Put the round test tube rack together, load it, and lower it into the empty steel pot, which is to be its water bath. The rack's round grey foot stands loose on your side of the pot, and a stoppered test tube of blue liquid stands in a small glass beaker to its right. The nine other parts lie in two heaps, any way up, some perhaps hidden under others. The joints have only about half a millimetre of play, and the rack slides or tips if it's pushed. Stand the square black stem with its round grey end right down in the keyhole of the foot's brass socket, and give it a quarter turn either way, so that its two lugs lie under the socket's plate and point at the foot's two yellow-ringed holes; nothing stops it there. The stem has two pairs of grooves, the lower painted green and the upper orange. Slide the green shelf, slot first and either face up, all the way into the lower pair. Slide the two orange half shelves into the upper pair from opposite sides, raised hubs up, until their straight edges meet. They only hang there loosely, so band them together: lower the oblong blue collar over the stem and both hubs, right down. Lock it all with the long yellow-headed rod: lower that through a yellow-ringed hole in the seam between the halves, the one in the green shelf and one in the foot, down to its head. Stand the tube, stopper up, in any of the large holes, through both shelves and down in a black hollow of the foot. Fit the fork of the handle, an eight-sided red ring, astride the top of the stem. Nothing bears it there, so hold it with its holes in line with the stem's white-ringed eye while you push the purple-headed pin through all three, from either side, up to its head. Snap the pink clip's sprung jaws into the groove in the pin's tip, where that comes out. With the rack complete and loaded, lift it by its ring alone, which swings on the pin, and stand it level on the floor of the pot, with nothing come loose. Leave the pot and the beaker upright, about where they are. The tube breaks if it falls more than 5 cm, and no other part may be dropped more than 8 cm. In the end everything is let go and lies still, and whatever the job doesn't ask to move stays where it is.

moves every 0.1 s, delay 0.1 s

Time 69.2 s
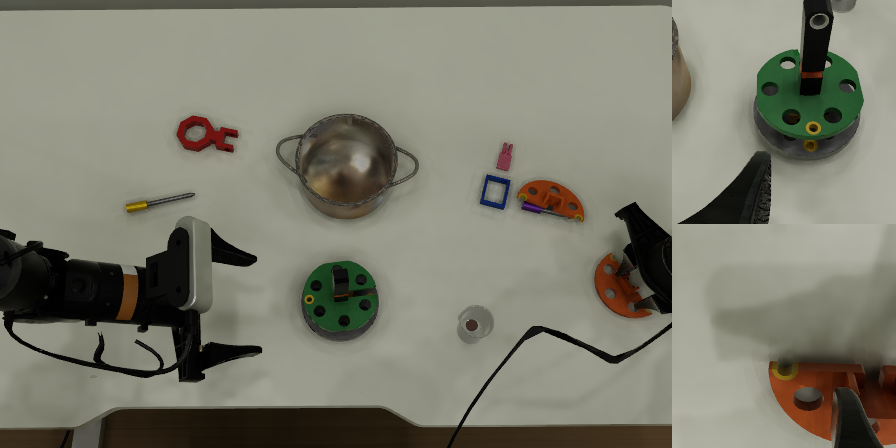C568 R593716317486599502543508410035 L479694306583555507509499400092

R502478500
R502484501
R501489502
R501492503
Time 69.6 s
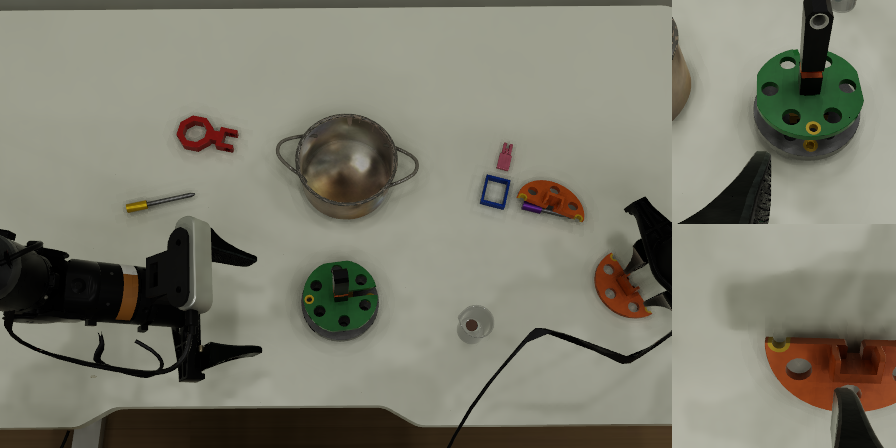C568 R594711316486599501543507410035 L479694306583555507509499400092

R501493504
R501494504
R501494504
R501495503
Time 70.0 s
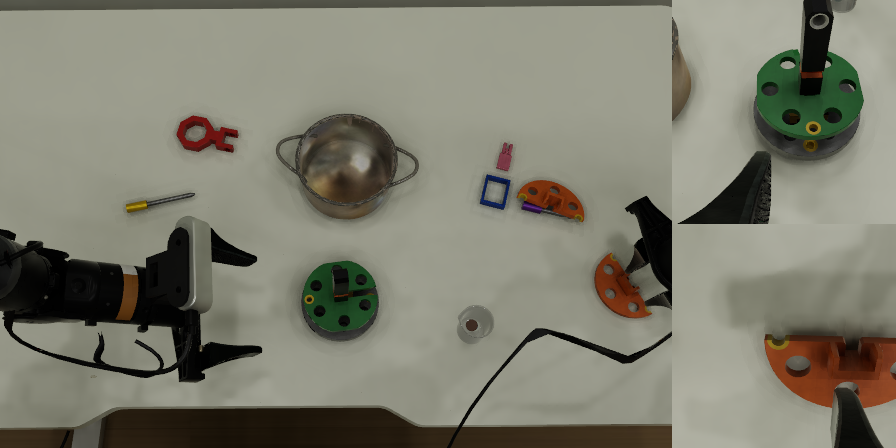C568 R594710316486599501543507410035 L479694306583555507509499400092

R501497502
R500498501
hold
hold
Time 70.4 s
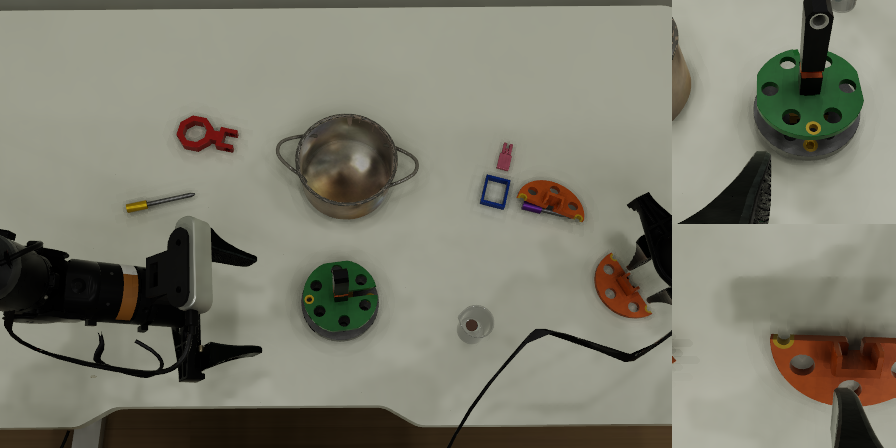C568 R594709317486599502543508410035 L479694306583555507509499400092

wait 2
R496498501499500496500
R493496501498501491500
R491495502499501488500
R491494503500501488500
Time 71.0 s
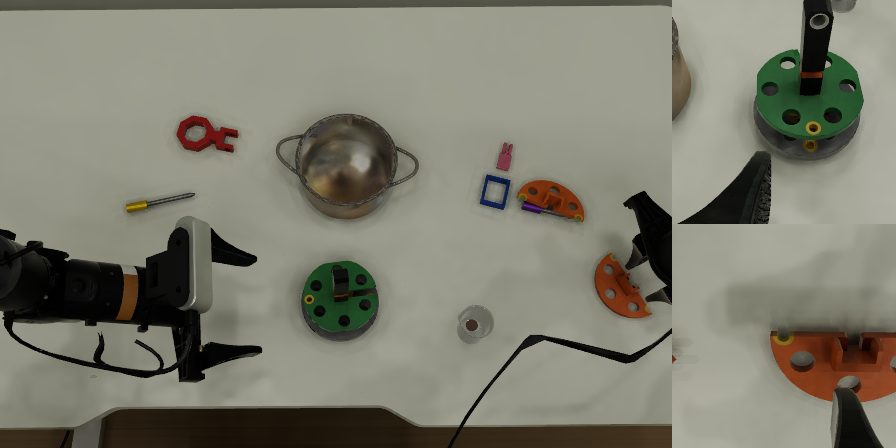C568 R593708317491600500543504410035 L479694306583555507509499400092

R494496502501501492500
R497499500501501496500
R499501499
R499502498
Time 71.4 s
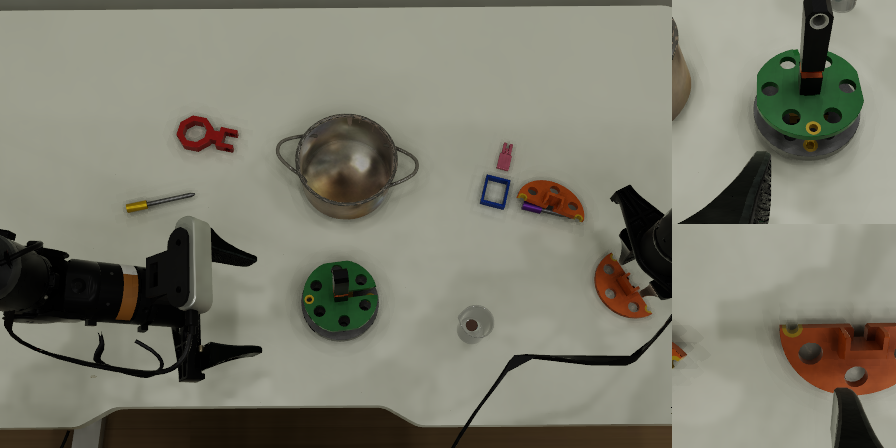C568 R591706318500600499542499409035 L479694306583555507509499400092

R499502498
R499502498
R499502499
hold
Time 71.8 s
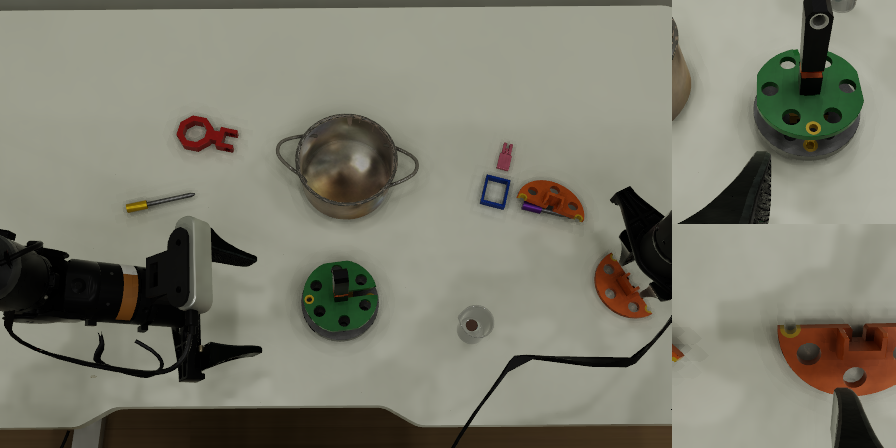C568 R591707317500600499542500409035 L479694306583555507509499400092

hold
hold
R500506499
R500512500
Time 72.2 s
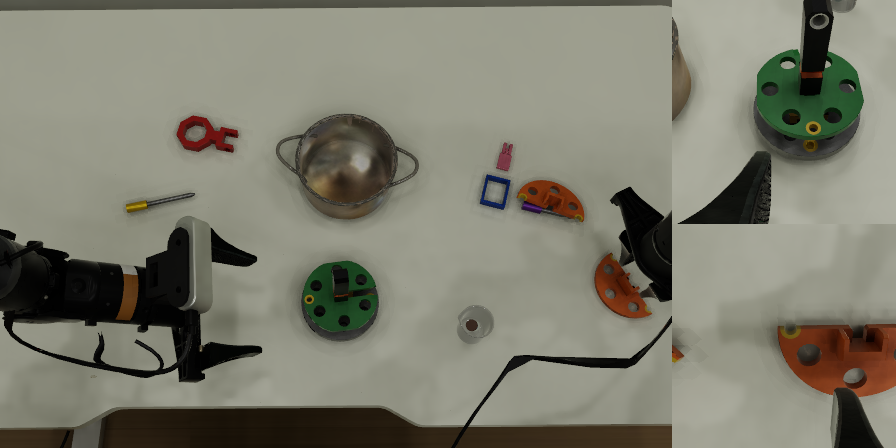C568 R591707317500600500542500409035 L479694306583555507509499400092

R500519500
R499525499
R499526498
R499524498
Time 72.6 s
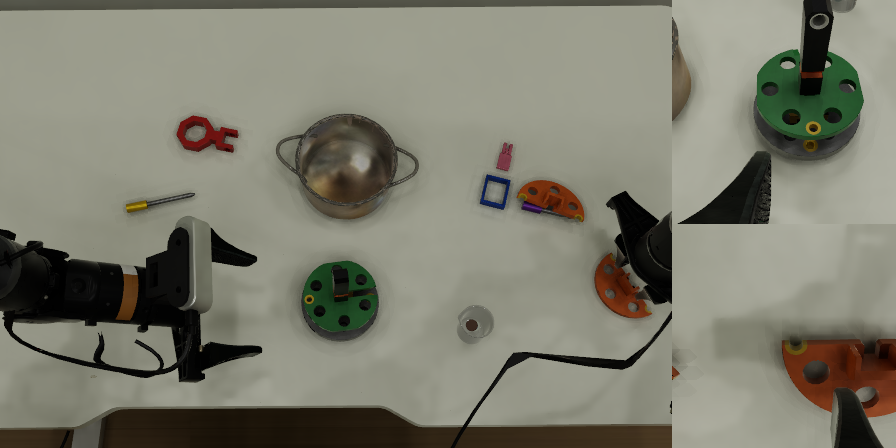C568 R591711318500600501542501409035 L479694306583555507509499400092

R499519499
R499516499
R499511498
R499507498
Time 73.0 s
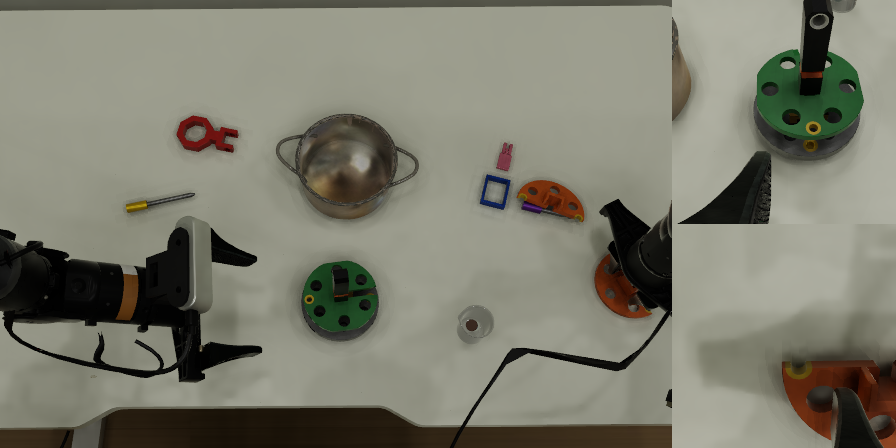C568 R592717318501600501542500409035 L479694306583555507509499400092

R499505498
R499504498
R499504498
R499503498
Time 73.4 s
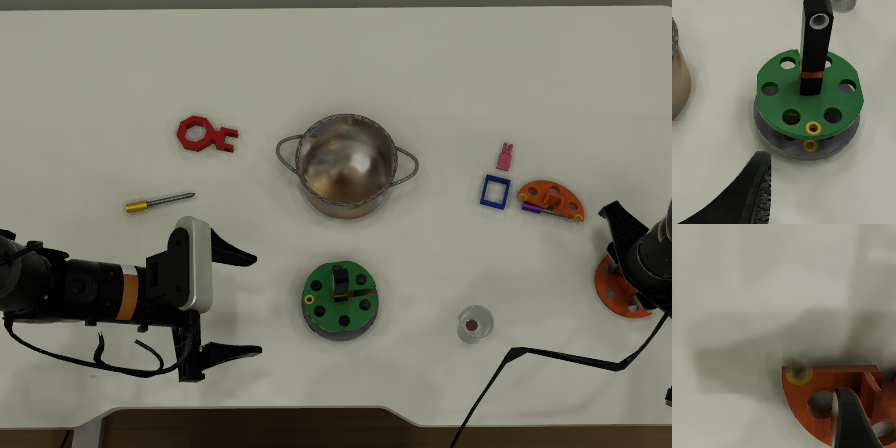C568 R592717318501600501542500409035 L479694306583555507509499400092

R499502499499499500495
R500501500500499500495
R500500500500500500492
R500500501500500500492
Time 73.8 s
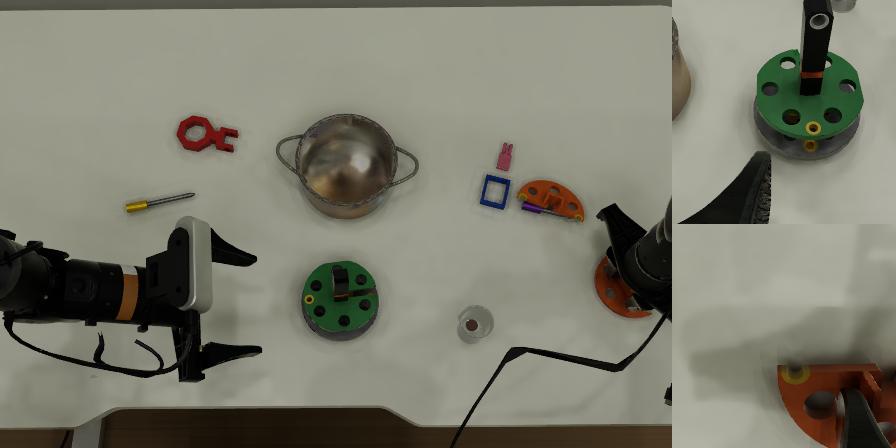C568 R591718317500600500543500410030 L479694306583555507509499400092

R500500501500500500492
R500500501500500500492
R500500501500500500492
R500500500500500500495
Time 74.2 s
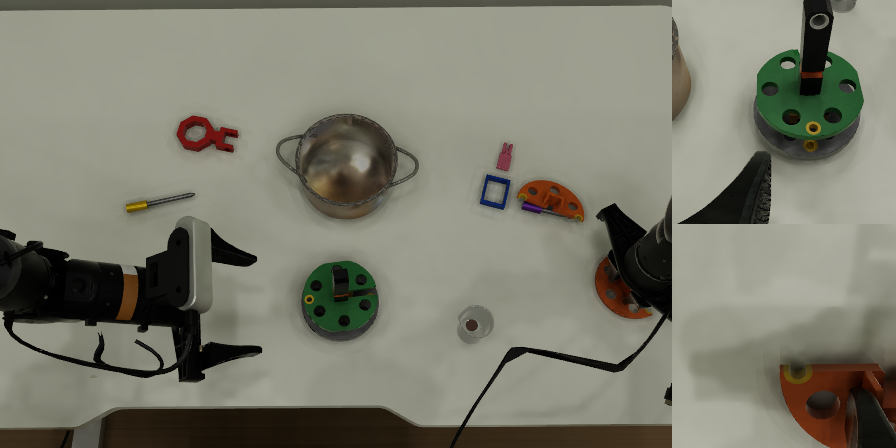C568 R591718317500600500543500410024 L479694306583555507509499400092

R500500500500500500495
R500495501500500500506
R500491500
R501483500
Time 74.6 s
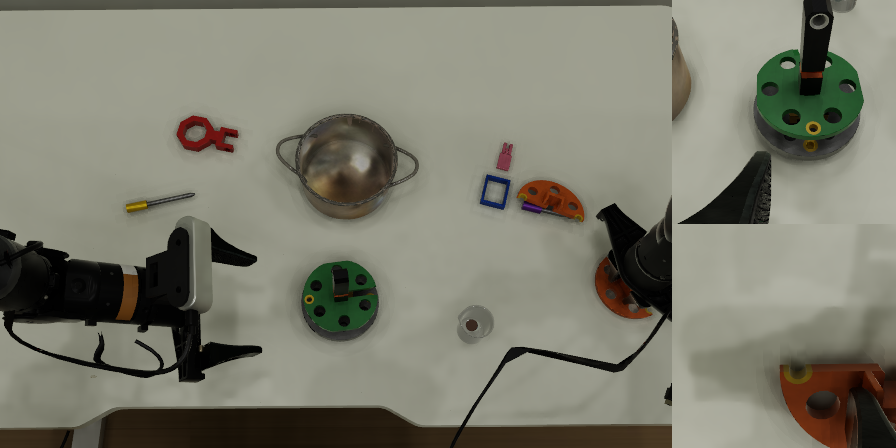C568 R591718317500600500543500410024 L479694306583555507509499400092

R501474502
R501471502
R501472501
R501480501
